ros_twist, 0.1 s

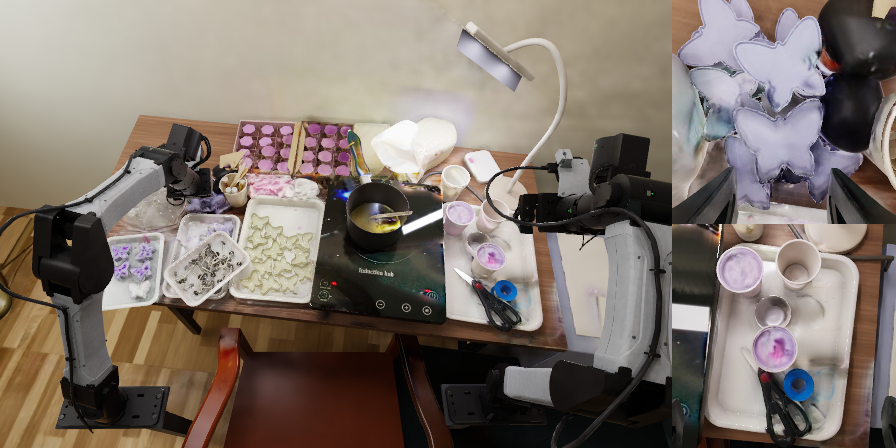R 278 -446 301, 47 -1 -88, -2 -100 0, 98. L 497 284 83, 41 2 -91, 10 -99 2, 46. Camera -119 -38 916, 53 -3 -85, -1 -100 3

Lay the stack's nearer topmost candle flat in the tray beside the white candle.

right_twist: {linear: {x: 0.000, y: 0.000, z: 0.000}, angular: {x: 0.00, y: 0.00, z: 0.00}}
right_gripper: {position: 0.098}
left_twist: {linear: {x: 0.009, y: 0.001, z: -0.039}, angular: {x: 0.04, y: 0.03, z: -0.03}}
left_gripper: {position: 0.045}
